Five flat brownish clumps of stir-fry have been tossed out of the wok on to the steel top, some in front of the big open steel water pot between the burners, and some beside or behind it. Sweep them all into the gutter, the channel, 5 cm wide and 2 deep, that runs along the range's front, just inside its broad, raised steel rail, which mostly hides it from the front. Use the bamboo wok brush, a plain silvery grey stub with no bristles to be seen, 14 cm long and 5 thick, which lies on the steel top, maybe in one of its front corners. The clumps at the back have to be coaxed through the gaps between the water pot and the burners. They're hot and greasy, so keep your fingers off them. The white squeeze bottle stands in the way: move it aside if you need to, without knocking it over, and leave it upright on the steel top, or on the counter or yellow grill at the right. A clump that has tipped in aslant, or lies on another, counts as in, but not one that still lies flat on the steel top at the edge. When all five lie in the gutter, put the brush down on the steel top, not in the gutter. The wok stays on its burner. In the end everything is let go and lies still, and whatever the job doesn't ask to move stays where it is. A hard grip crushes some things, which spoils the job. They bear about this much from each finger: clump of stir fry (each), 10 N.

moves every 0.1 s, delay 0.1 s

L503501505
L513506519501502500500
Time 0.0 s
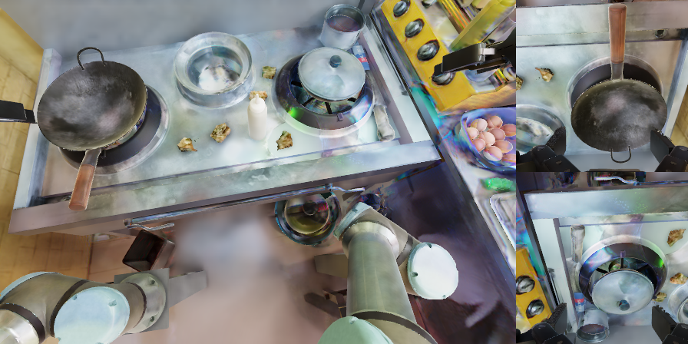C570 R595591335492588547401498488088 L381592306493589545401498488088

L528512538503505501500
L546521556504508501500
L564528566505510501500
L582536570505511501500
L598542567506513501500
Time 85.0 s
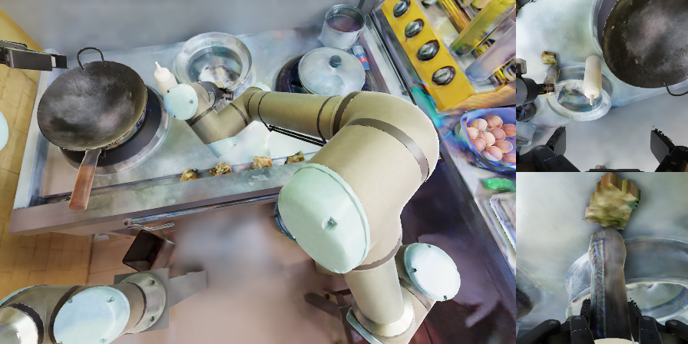C570 R463663384512570570401500517041 L391588341523574563406500534088

R497503499
R497502499
R496503499
R497502500
R496502500
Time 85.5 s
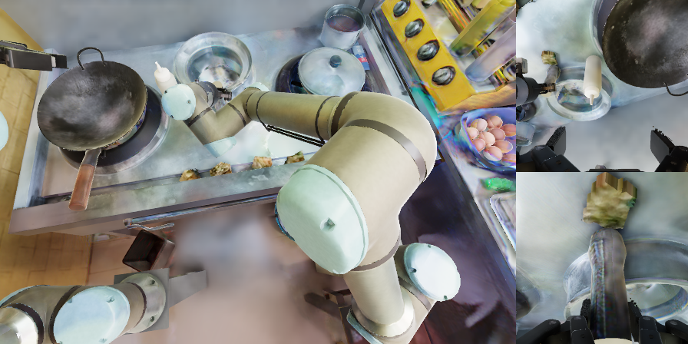C570 R461663384512570570401500517041 L391588341523574563406500534088

R498503499
R498503499
R500503500
R500503500
R500503500
R500502500
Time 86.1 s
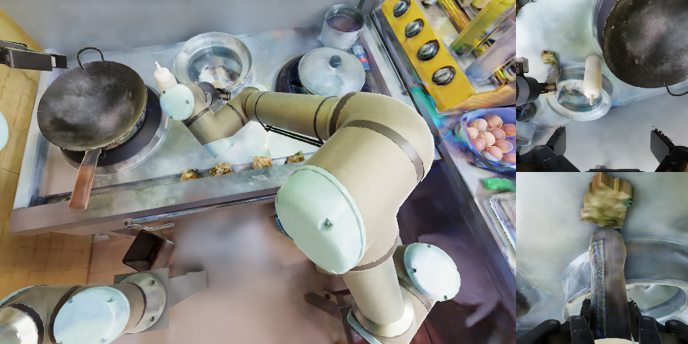C570 R461663383512570570401500517041 L391588341523574563406500534088

hold
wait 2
R494501498
R488501497
R487501496
R488500496
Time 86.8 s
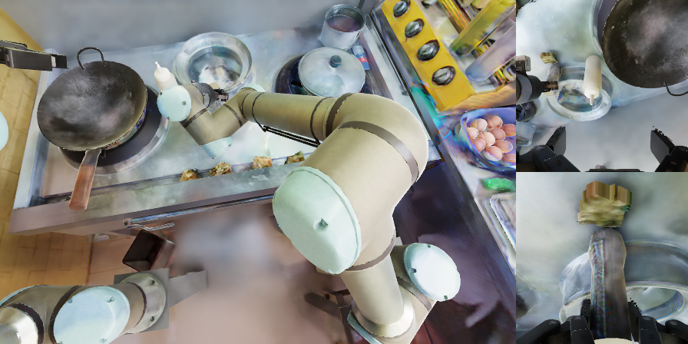C570 R458664383512570570401500517041 L391588341523574563406500534088

R487499496
R488499496
R488499496
R487499496
R487499496
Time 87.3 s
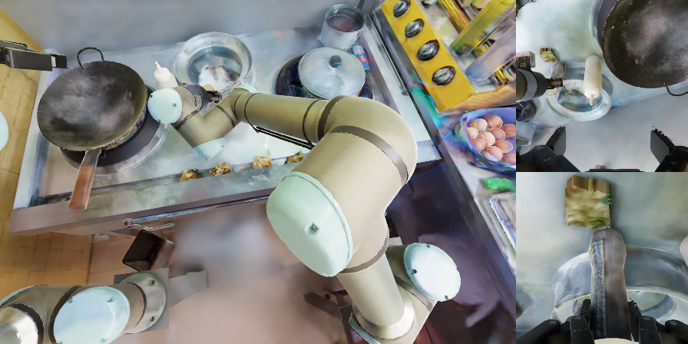C570 R453664381512570570401500517041 L391588341523574563406500534088

R488499496
R487499495
R488499496
R497500493
R505500490
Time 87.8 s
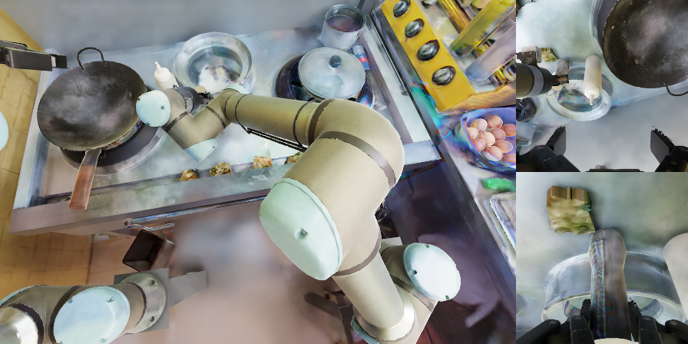C570 R448664379512570570401500517041 L391588341523574563406500534088

R506499490
R507496492
R510496493
R510496493
R511496493
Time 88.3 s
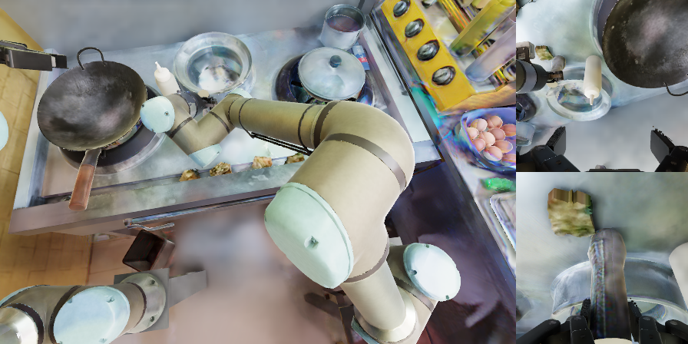C570 R451665375513570570401501517041 L391588341523574563406500534088

R512497493
R511497493
R510497493
R511497492
R511497493
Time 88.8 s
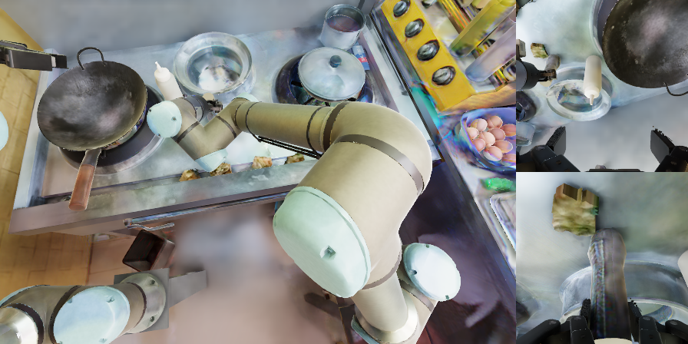C570 R456665372513570570401501517041 L391588341523574563406500534088

R511497493
R511497492
R510497492
R509496493
R509497493
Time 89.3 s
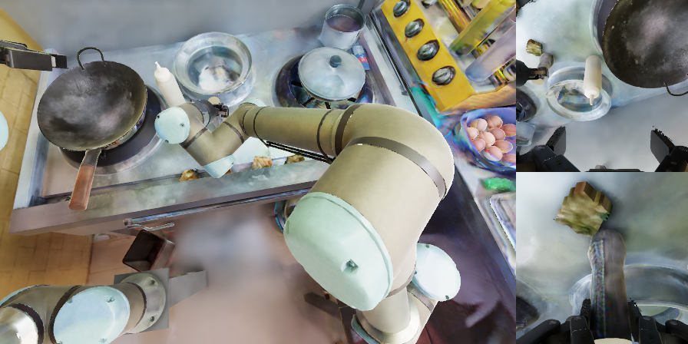C570 R460664369513570570401501517041 L391588341523574563406500534088

R510497492
R509497493
R508497493
R508497493
R507497494
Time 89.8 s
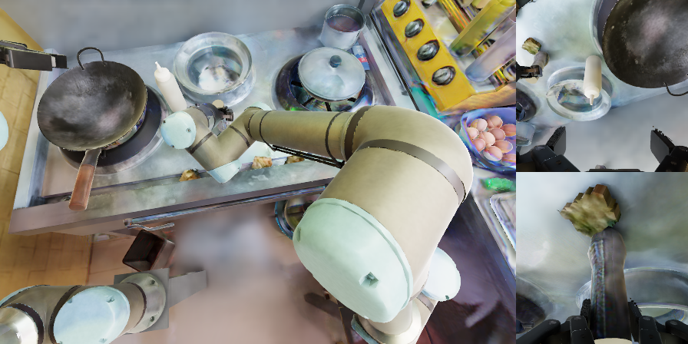C570 R464664365513570570401501517041 L391588341523574563406500534088

R506497494
R505498495
R505498495
R504497496
R504497496
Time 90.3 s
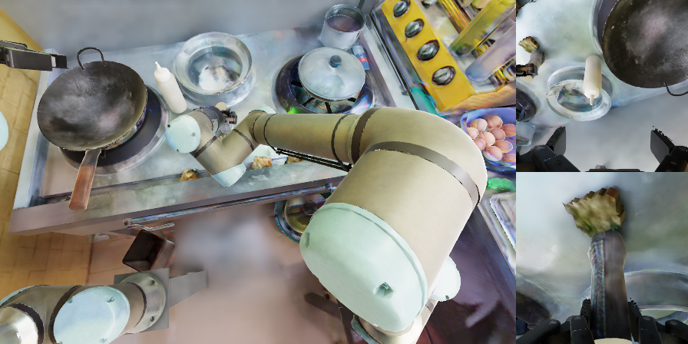C570 R467664363513570570401501517041 L391588341523574563406500534088

R504497496
R503497496
R502497497
R502497497
R502498497
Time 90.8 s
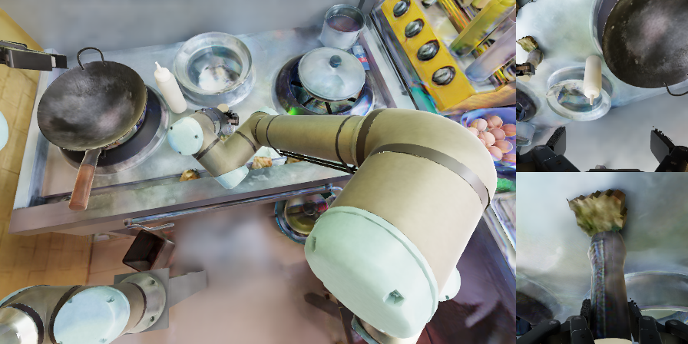C570 R468664362513570570401501517041 L391588341523574563406500534088

R502497497
R502497497
R502497497
R502497497
R502497498
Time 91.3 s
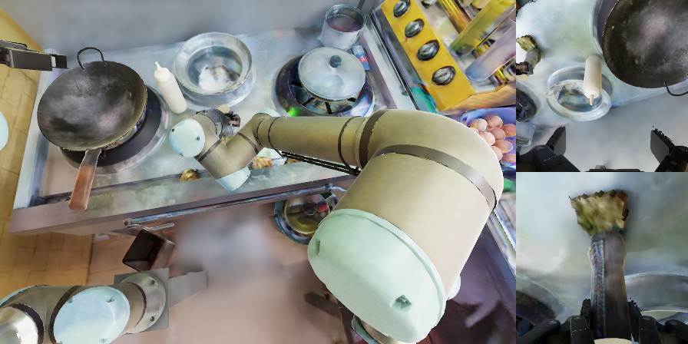C570 R469664360513570570401501517041 L391588341523574563406500534088

R502497498
R502498498
R502498498
R502497497
R502497497
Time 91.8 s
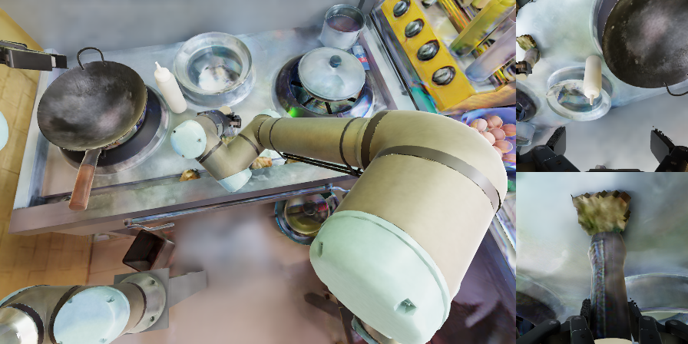C570 R470664360513570570401501517041 L391588341523574563406500534088

R502497498
R501497499
R500497500
R500497500
R500498500
R500498500
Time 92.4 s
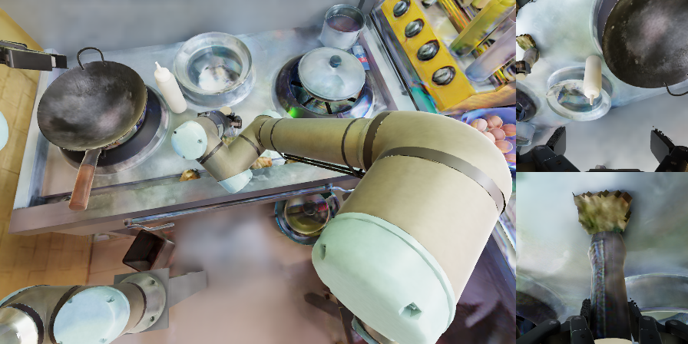C570 R470664359512570570401500517041 L391588341523574563406500534088

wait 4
R494500499
R488500498
R488500499
R488502499
R487502499
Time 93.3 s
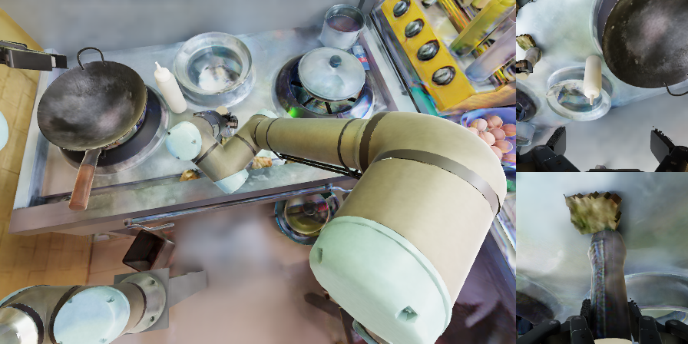C570 R467663359512570570401500517041 L391588341523574563406500534088

R487502499
R488502497
R488502495
R490502495
R499502493
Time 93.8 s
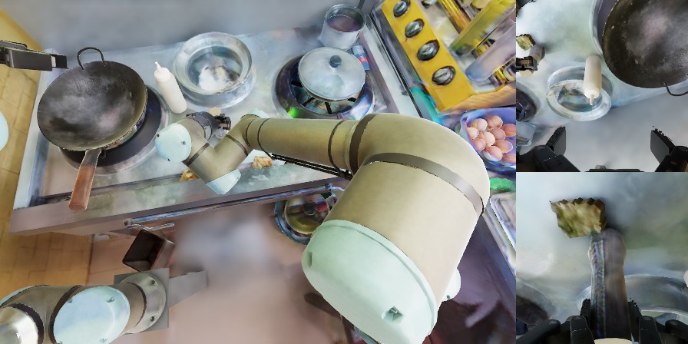C570 R461663357512570570401500517041 L391588341523574563406500534088

R506502490
R506502490
R507500491
R509500491
R508500491
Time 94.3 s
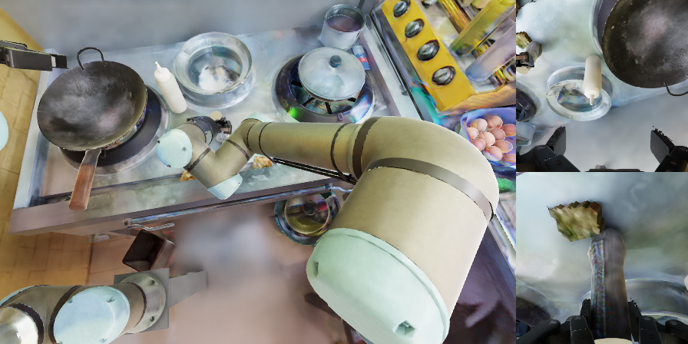C570 R463664354512570570401500517041 L391588341523574563406500534088

R508500491
R509500491
R509500492
R508500492
R509500491
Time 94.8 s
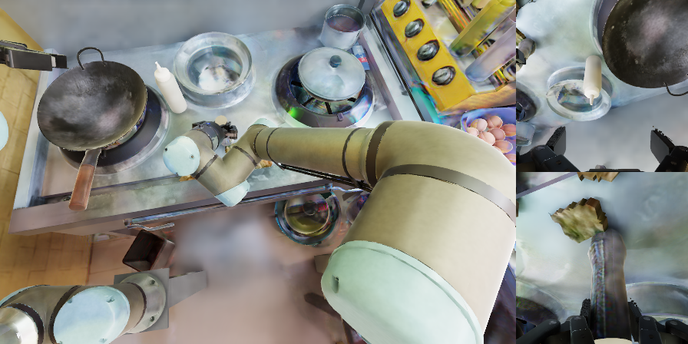C570 R467664350512570570401500517041 L391588341523574563406500534088

R509500492
R509500493
R510500492
R509500492
R508500491
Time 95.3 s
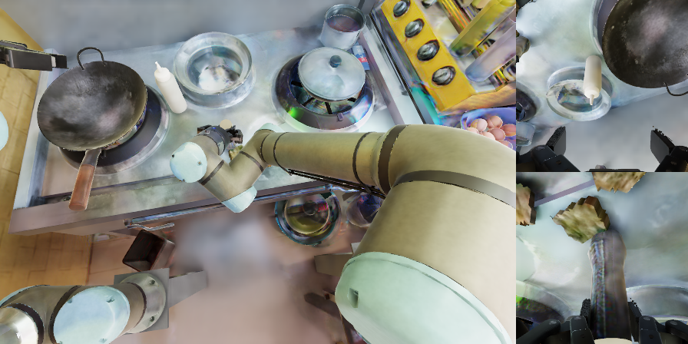C570 R472664346512570570401500517041 L391588341523574563406500534088

R508500490
R508500491
R507500491
R506500489
R505500489
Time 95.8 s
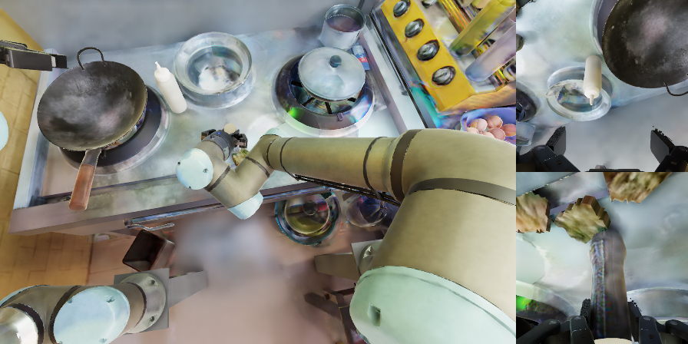C570 R475664342512570570401500517041 L391588341523574563406500534088

R504500489
R504500488
R504500489
R503500489
R503501490
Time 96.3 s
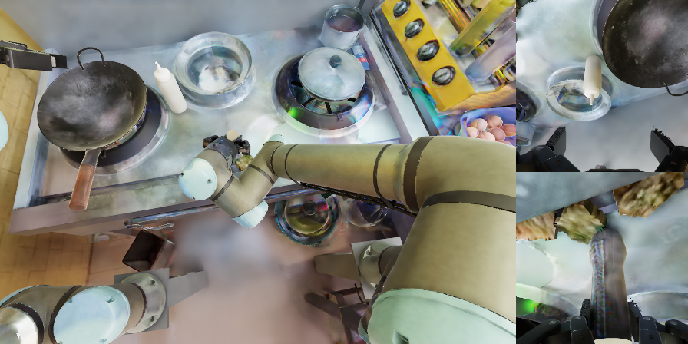C570 R477663337512570570401500517041 L391588341523574563406500534088

R503501488
R502496494
R501491499
R500485502
R499483503
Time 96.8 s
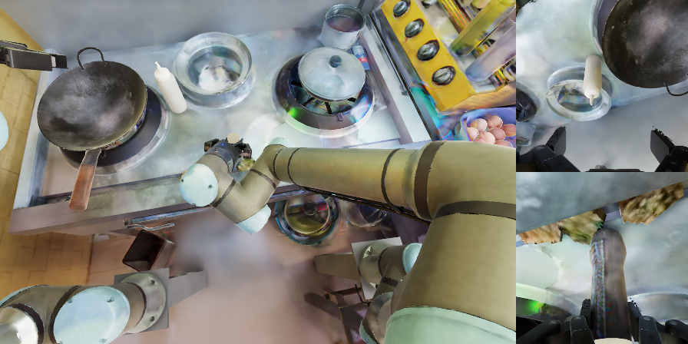C570 R478662334512570570401500517041 L391588341523574563406500534088

R499488502
R499488502
R500487502
R500487502
R500494502
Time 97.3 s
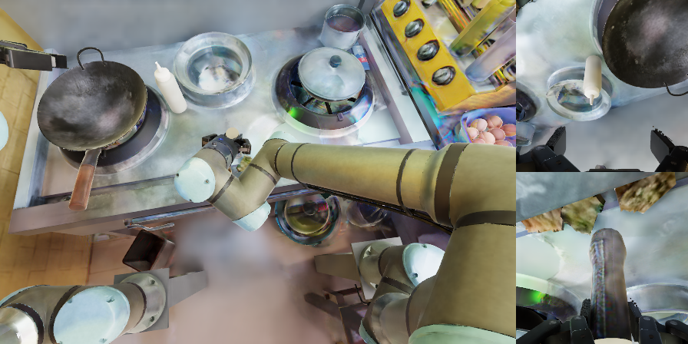C570 R478655334512570570401500517041 L391588341523574563406500534088

hold
hold
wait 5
R500502503496502502490
R500502506493503505490
R501503512489506509490
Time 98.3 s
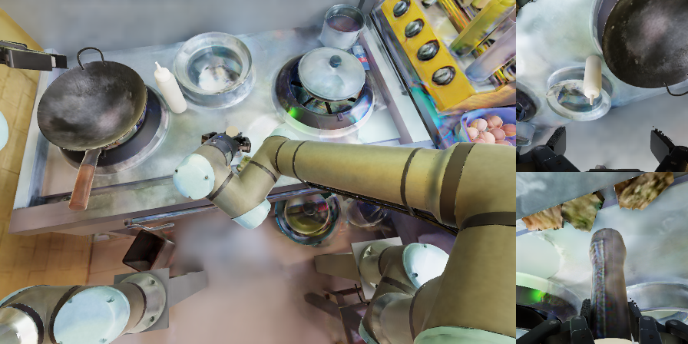C570 R478655335512572568402500518041 L391588341523574563406500534088

R501502514487507511490
R501501511490506508490
R500501510490506508490
R500502511489506509490
R501501512489506509490
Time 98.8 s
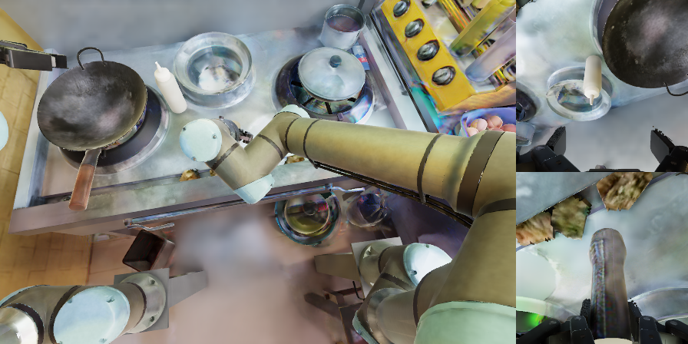C570 R478657340508584554404491528041 L391588341523574563406500534088

R501503510489506509490
R501505510488507509490
R500504509490506508490
R500505509490506508490
R500508509488506509490
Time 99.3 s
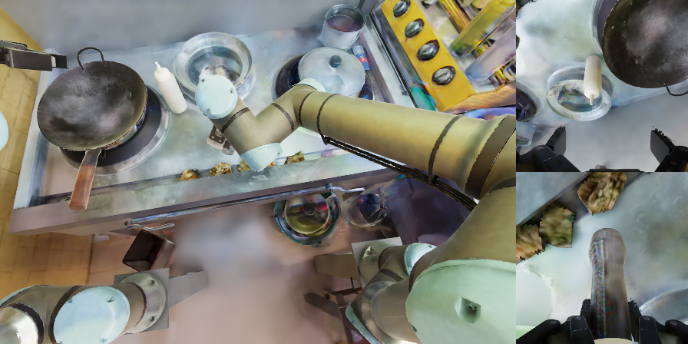C570 R478658345500593538409484539041 L391588341523574563406500534088

R501507509489506508490
R501508507489506508490
R501509507488507509490
R501508508490506508490
R500509506490506508490
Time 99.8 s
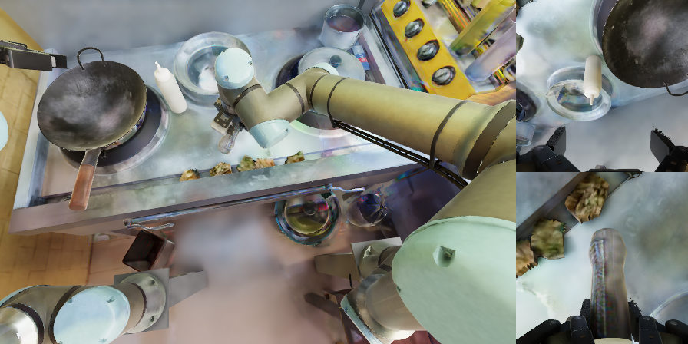C570 R478662348490597521417480551041 L391588341523574563406500534088

R499511505489506509490
R500510505489506508490
R499510505489506508490
R499511505488507509490
R500510505489506508490
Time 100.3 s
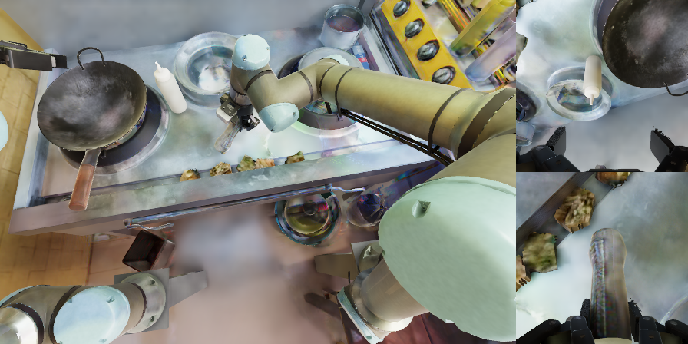C570 R478666351479598507424479562041 L391588341523574563406500534088

R499511503489506508490
R498512502489506509490
R499512503490506508490
R498511501490505508490
R498514500488506508490
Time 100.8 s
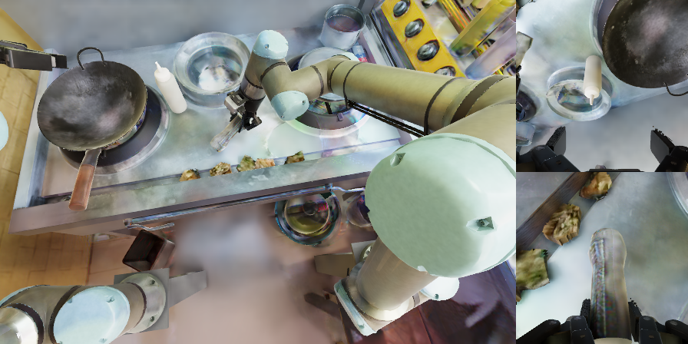C570 R477671352466594493433481572041 L391588341523574563406500534088

R498512501489506508490
R497512501489506508490
R496512500488506509490
R497512500489506508490
R496512499490506508490
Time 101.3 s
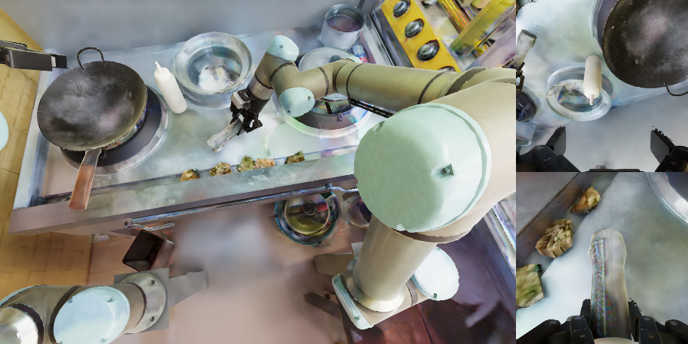C570 R476676352452586481442486581041 L391588341523574563406500534088

R495513498489506508490
R496514497489506508490
R496512496489506508490
R496511496491505507490
R495512497489506508490
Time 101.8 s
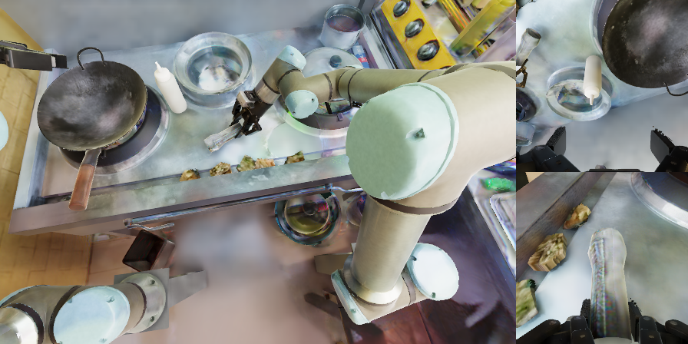C570 R474681352441576473451493587041 L391588341523574563406500534088

R497508497493503505490
R498508498494503504490
R498509497496502503490
R498511498495503503490
R499507498496502502490
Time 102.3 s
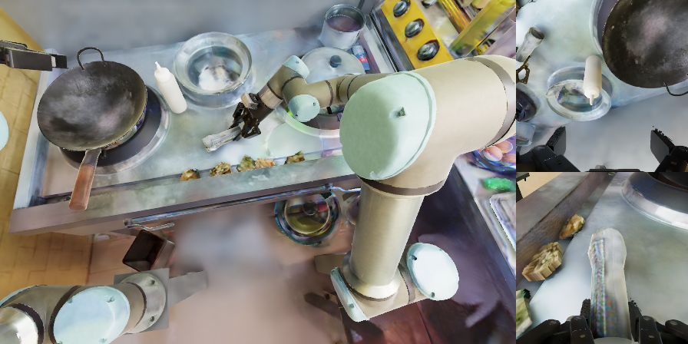C570 R473685351433568469456498590041 L391588341523574563406500534088

R500506499
R500506499
R500508499
R500506499
R500504499500500500540
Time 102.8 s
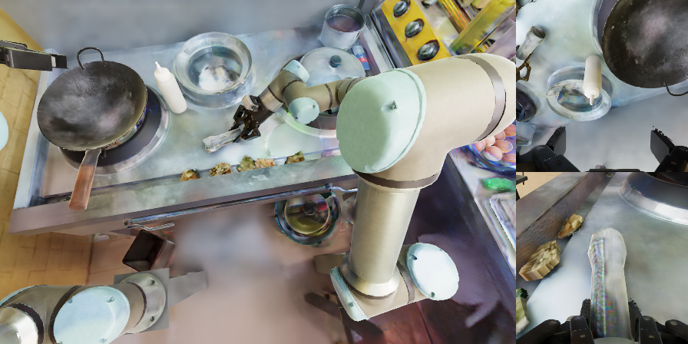C570 R473688351432566468457500591041 L391588341523574563406500534088

R500502499500500500540
R500502499500500500540
R500501499500500500540
R500501499500500500528
R500501499500500500515
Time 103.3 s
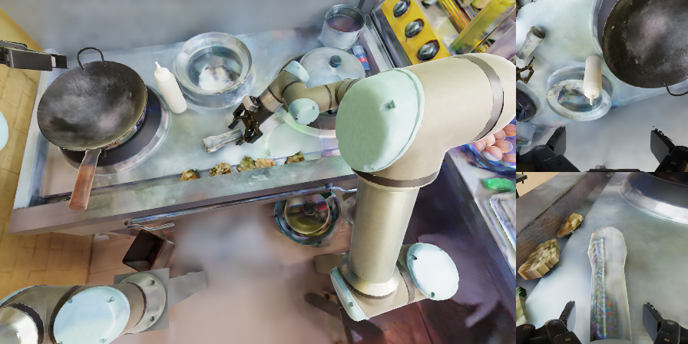C570 R473688351432566468457500591079 L391588341523574563406500534088

hold
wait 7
R500494500
R500488500
R500482500
R500486501
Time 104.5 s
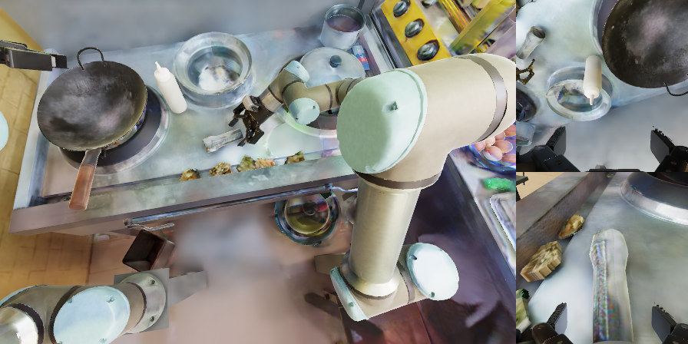C570 R473687350432566468458501591087 L391588341523574563406500534088

R499492501
R499497501
R499497501
R500497502
R500497502
R500498501
hold
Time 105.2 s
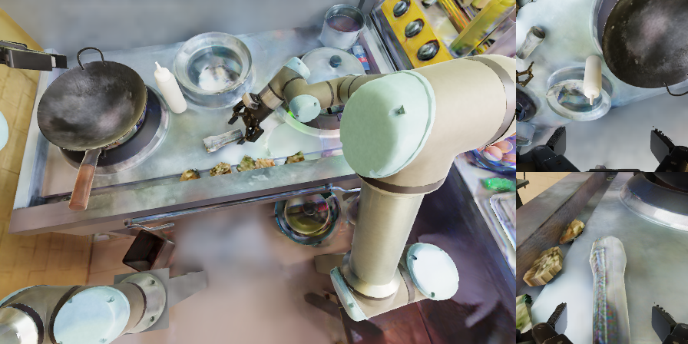C570 R472684350432566468457500591087 L391588341523574563406500534088

hold
R501494502
R504479507
R509457512
R514437515
R518424513
